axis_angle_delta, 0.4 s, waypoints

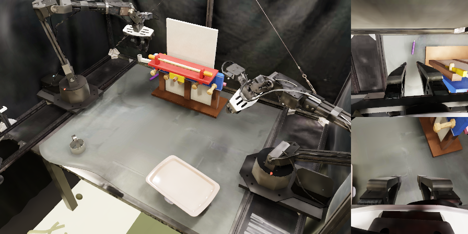R 64 -266 214, 18 55 -82, 96 -28 2, 29. L 309 278 186, 31 -5 -95, 5 -100 6, 24. Camera -682 -461 855, 64 36 -68, 49 -87 0

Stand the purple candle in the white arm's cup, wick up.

right position: 0.0 0.0 0.0; gripper: 2.9
left position: 2.6 -2.8 -13.3; rotation: 0.33 0.21 -0.92 11.0; gripper: 2.5
